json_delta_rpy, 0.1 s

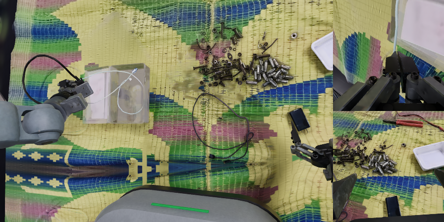R 286 -324 210, 77 22 -60, 27 -96 -1, 101. L 410 392 122, 50 29 -81, -81 -18 -56, 2. Camera 284 -198 850, 2 34 -94, 0 -94 -34

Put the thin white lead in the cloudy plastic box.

{"left": {"position": {"x": -4.9, "y": -5.4, "z": 1.5}, "rotation": {"roll": -1.3, "pitch": -1.1, "yaw": 2.9}, "grip": 0.00}}
